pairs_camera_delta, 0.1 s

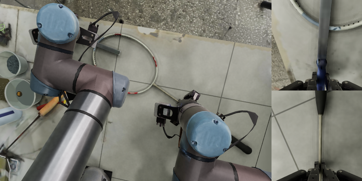R 164 48 622, 8 -13 99, -57 81 15, 7. L -240 -204 625, -28 -23 93, -32 94 14, 19. Camera 642, -9 12 -99

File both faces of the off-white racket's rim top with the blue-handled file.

R: position x=+0 y=+0 z=+0 grip=-7 | L: position x=+23 y=+9 z=-1 rotation rx=+0.4 ry=-1.4 rz=-0.1 grip=-18
